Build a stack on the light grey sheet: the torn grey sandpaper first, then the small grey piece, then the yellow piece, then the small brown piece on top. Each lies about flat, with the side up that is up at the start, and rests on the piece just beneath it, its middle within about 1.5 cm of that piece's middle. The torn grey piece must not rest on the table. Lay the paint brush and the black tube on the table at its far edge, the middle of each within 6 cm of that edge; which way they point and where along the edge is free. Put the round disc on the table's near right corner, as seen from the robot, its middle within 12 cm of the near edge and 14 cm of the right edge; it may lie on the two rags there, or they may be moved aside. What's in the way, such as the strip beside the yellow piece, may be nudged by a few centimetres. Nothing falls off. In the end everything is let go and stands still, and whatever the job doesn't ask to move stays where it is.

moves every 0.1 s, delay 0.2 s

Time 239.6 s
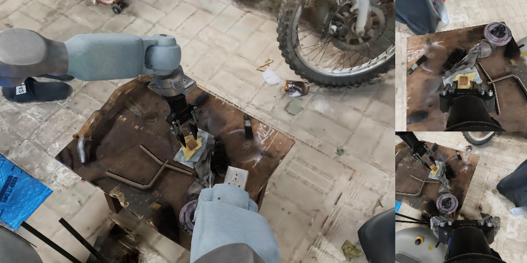C555 R517738349508594534597500476102e511599264 L500768425521594474427497432039e404664407

hold
L497486504
L493472508
L485454513500499500540
L478447512500499500540
L475455507500500500540e465475512
L474466502500501499535e465482510
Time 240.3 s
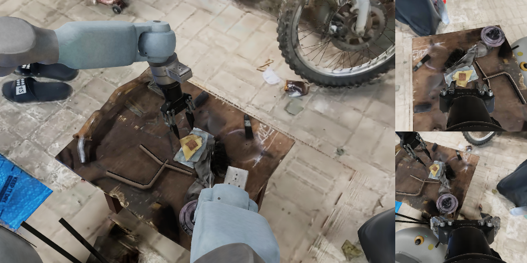C555 R517738349508594534597500476102e511599264 L495757429521594474428497431059e399658410

L486483497499501499523
L496492498500501500512
L501498496
L501498498
hold
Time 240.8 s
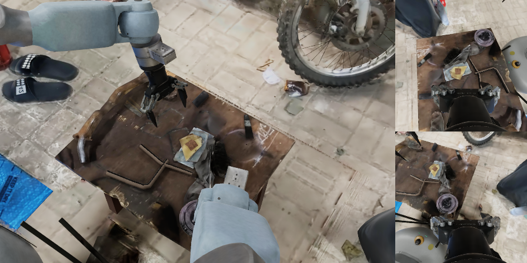C555 R517738349508594534597500476102e511599264 L487746430521594474427497431102e388650413

hold
hold
hold
hold
hold
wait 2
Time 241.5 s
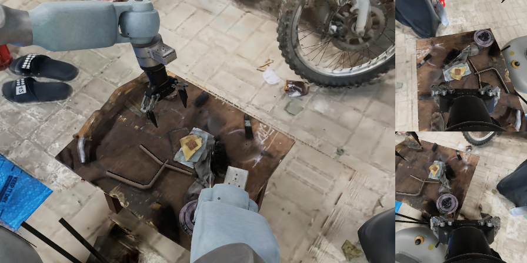C555 R517738349508594534597500476102e511599264 L487746430521594473427497432102e388650413

hold
hold
hold
hold
hold
